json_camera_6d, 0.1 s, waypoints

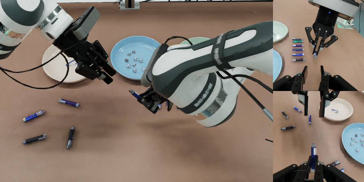R 19 22 871, -57 26 78, 37 -77 52, 12. L -75 -43 843, 69 64 35, -21 63 -75, 35. Camera 854, 1 -55 -83
{"right": {"position": [0.019, 0.022, 0.871], "rotation": [-0.738, -0.584, -0.339, 0.369, -0.770, 0.521], "gripper": 0.012}, "left": {"position": [-0.075, -0.043, 0.843], "rotation": [0.695, -0.443, -0.566, -0.206, 0.632, -0.747], "gripper": 0.035}}

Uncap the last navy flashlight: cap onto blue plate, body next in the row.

{"right": {"position": [0.016, 0.017, 0.874], "rotation": [-0.724, -0.607, -0.328, 0.407, -0.760, 0.506], "gripper": 0.000}, "left": {"position": [-0.045, -0.030, 0.854], "rotation": [0.619, -0.367, -0.695, -0.307, 0.701, -0.644], "gripper": 0.035}}
